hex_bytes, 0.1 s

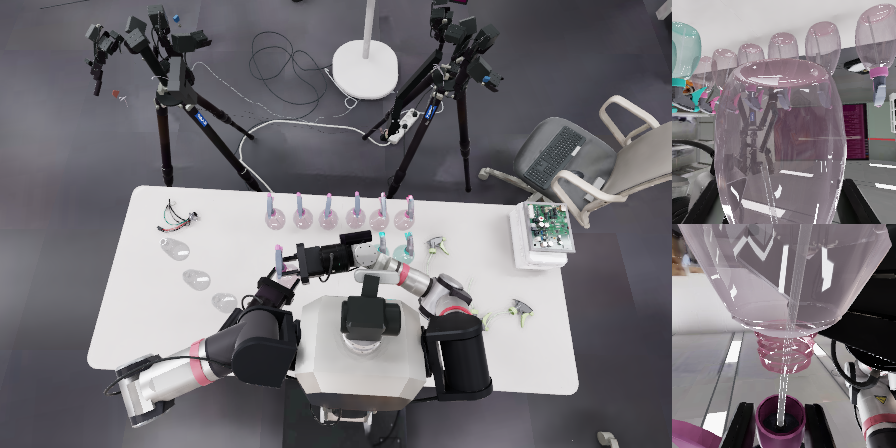R -155 1013 214, -99 -1 -17, 17 1 -99, 29. L -159 1113 205, 40 42 81, -90 0 44, 70. Camera 1386, 0 95 32, 100 0 0

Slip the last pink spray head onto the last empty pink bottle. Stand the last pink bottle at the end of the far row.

8137F87FD800800800FFF800800800800800800A8F
